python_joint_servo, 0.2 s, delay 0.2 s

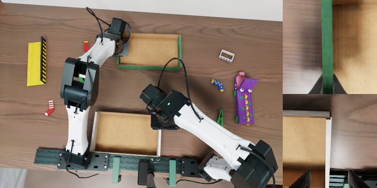R joints 51 86 66 -72 -2 47, 154 -59 132, -4 0 -100, 4 -100 0, 41. L joints -13 133 98 -34 -4 -13, 516 154 30, 38 0 -92, 3 -100 2, 9. Camera 10 23 925, 31 1 -95, 6 -100 1
right.servo_j([0.889, 1.495, 1.151, -1.251, -0.029, 0.828])
right.gripper.move(0.041)
left.servo_j([-0.227, 2.313, 1.709, -0.588, -0.078, -0.221])
left.gripper.move(0.009)

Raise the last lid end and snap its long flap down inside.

right.servo_j([0.965, 1.432, 1.076, -1.225, -0.011, 0.914])
right.gripper.move(0.042)
left.servo_j([-0.210, 2.390, 1.847, -0.624, -0.072, -0.196])
left.gripper.move(0.000)
